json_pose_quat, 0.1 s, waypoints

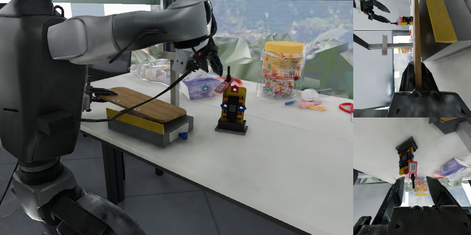R 348 -199 181, 58 -10 -81, 20 98 3, 45. L 218 64 87, 77 -62 -14, -10 10 -99, 7. Camera -289 -607 359, 71 59 -38, 64 -77 0
{"right": {"position": [0.348, -0.199, 0.181], "rotation": [0.308, 0.100, 0.946, -0.019], "gripper": 0.045}, "left": {"position": [0.218, 0.064, 0.087], "rotation": [0.286, -0.322, 0.683, -0.590], "gripper": 0.007}}

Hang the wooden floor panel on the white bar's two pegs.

{"right": {"position": [0.328, -0.176, 0.211], "rotation": [0.306, 0.028, 0.949, 0.062], "gripper": 0.068}, "left": {"position": [0.235, 0.052, 0.127], "rotation": [0.191, -0.406, 0.690, -0.567], "gripper": 0.000}}
